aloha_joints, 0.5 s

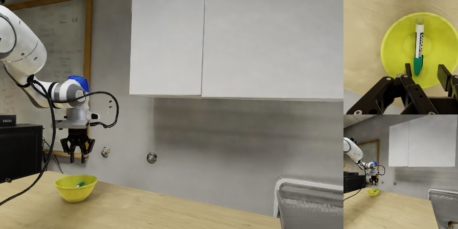R joints 9 21 6 -96 -4 118 -3, 643 156 163, 2 -2 -100, -34 94 -2, 44. Camera -65 -543 395, 93 37 -2, 37 -93 4
[0.163, 0.369, 0.097, -1.678, -0.076, 2.058, -0.053, 0.49]

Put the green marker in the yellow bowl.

[0.154, 0.382, 0.105, -1.660, -0.053, 2.037, -0.065, 0.49]
